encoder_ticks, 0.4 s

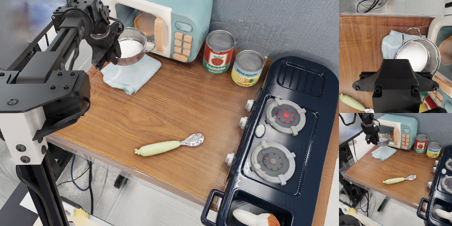R joints 27 24 1 -4 54 -64, 364 173 100, 23 2 -97, 97 3 23, 7. Camera 17 -136 615, 46 23 -86, 45 -89 0
2359,2322,2059,1997,2657,1322,7

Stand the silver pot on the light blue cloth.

2361,2376,2092,1986,2587,1368,0
